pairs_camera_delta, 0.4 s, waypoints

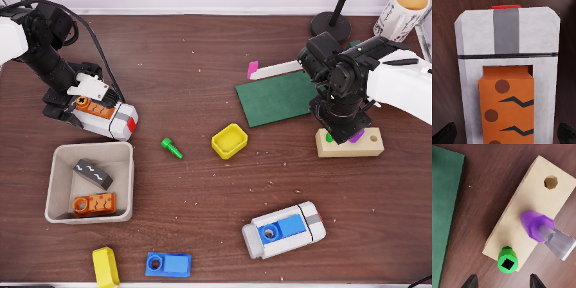R 247 -35 716, 21 30 93, 54 76 -37, 47. L -287 -84 777, 24 47 85, -34 86 -38, 94. Camera 723, 0 -43 -90

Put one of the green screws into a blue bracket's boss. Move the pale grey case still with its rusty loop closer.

R: position x=+6 y=+11 z=+19 rotation rx=+0.0 ry=-1.1 rz=+1.2 grip=-1 | L: position x=+4 y=+11 z=+19 rotation rx=-1.0 ry=-0.7 rz=-0.6 grip=+1
